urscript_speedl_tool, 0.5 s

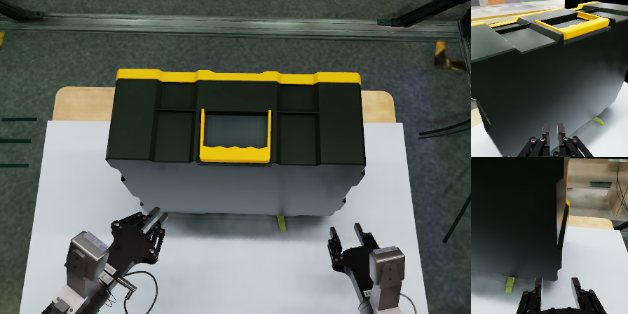R 231 868 191, -17 39 90, 98 1 18, 39. L -103 762 193, 58 24 78, 81 -2 -59, 10. Camera 978, 3 93 36, 100 -3 0

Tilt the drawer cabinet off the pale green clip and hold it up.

speedl(in_tool([-0.043, -0.045, 0.021, -0.06, -0.08, 0.02]), a=5) # right
rq_move(138) # right
speedl(in_tool([0.057, 0.075, 0.057, -0.01, 0.11, 0.01]), a=5) # left
rq_move(254) # left
